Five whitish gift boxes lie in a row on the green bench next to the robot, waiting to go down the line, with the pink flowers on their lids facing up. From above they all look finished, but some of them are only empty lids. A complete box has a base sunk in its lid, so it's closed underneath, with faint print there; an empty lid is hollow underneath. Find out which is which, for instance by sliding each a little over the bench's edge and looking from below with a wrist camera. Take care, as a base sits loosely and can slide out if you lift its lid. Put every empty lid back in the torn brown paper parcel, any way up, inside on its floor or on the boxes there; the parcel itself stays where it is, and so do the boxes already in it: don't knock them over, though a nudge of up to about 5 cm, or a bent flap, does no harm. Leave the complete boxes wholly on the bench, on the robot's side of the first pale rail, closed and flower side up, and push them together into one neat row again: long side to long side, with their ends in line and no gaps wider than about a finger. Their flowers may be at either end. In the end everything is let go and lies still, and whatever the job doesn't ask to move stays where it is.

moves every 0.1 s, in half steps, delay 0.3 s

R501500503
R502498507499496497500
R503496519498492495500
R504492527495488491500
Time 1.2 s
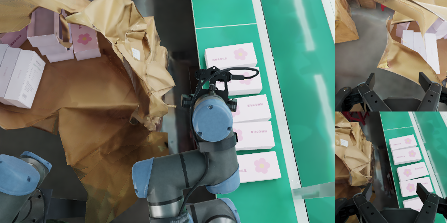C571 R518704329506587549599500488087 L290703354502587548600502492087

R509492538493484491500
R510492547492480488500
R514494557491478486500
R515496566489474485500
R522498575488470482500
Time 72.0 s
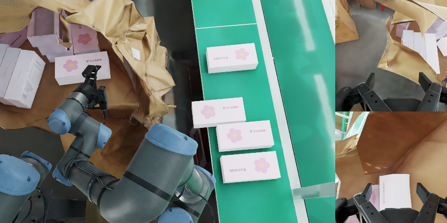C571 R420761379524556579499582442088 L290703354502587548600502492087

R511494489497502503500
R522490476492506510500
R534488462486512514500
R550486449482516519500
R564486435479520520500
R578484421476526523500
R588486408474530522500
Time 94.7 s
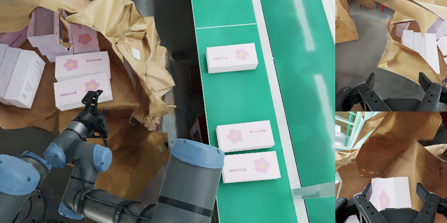C571 R424759352529553579504582443087 L290703354502587548600502492087

R526466493476496501500
R537448487464494503500
R547430478457490505500
R554412467453484510500
R556402456456476513500
R555394447461472517500
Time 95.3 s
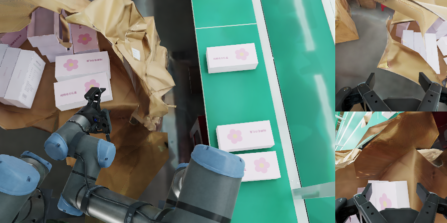C571 R429753351527566570506571430087 L290703354502587548600502492087

R553396441467470517500
R549402442474472518500
R539422451482476514500
R524448466489484511500
R510476485496492505500
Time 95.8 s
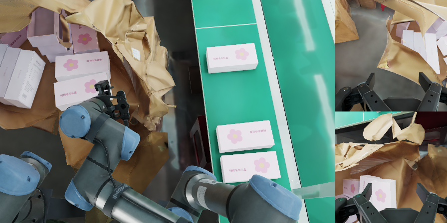C571 R441731339507587549515547413087 L290703354502587548600502492087

R503492497
hold
hold
hold
hold
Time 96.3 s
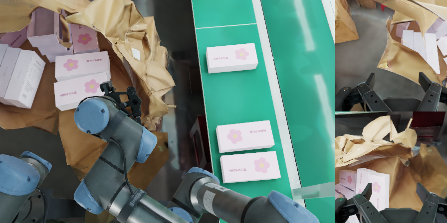C571 R445723334497590543521542412087 L290703354502587548600502492087

R500496504500504500500
R501494520497510501500
R503494542495520502500
R507494569491532505500
R509498596489542506500
R521504622486550507500
R535516647486556509500
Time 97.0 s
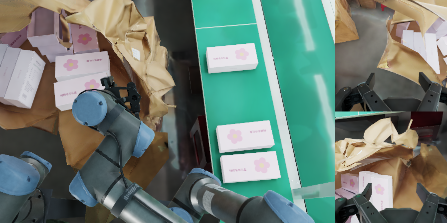C571 R446722339500591541513541410087 L290703354502587548600502492087

R557530666485564511500
R580550684484568513500
R610572696484572513500
R643594700484574513500
R673612693486576514500
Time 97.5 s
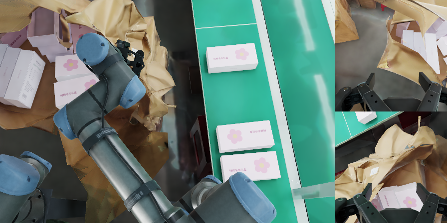C571 R453725370508595529471530409087 L290703354502587548600502492087

R701630676485576516500
R722644652487574516500
R735652625488570515500
R736654595490566513500
R725648567491560512500
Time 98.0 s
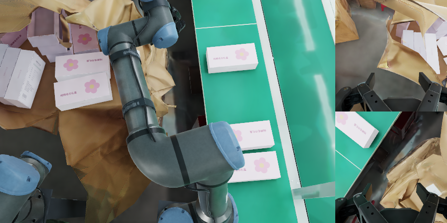C571 R490748413509599512422515439087 L290703354502587548600502492087

R703638541491552512500
R670618522494542510500
R626590507495530507500
R577556500499520504500
R532526500499508502500
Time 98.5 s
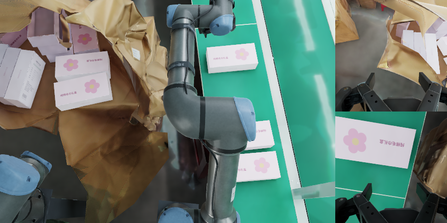C571 R540781431502600501402503482087 L290703354502587548600502492087

R509508499
hold
hold
hold
hold
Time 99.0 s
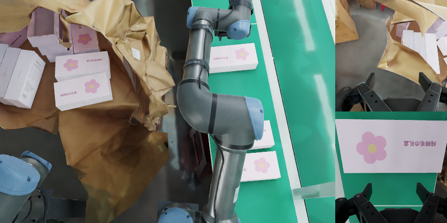C571 R554790432500600500400500493087 L290703354502587548600502492087

R500514500
R499524502
R499534502
R500532500
R499532497
R500532496
R498534493
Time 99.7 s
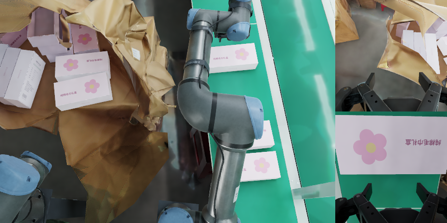C571 R554794432500600500400500493087 L290703354502587548600502492087

R500522483
R502512473
R502502467
R502496467
R502496467
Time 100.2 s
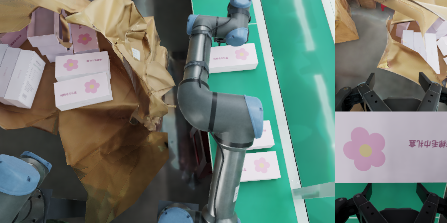C571 R554801430500600500400500493087 L290703354502587548600502492087

R502496467
R502496479
R502496479
R502496477
R502496467
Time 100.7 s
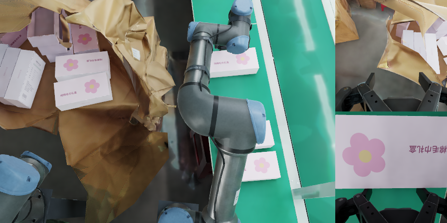C571 R554802423500600500400500493087 L290703354502587548600502492087

R502494467
R502494467
R504494467
R503496475
R503496475
